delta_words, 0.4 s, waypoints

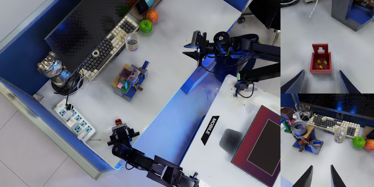R 211 1047 504, -86 46 20, 23 1 97, 28. L -106 1312 181, -28 50 82, 95 1 32, 55. Camera 1332, 0 96 27, 100 0 0

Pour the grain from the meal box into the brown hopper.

R right 0 tipaway 0 close 1 L left 5 down 6 away 9 ccw 1 close 1
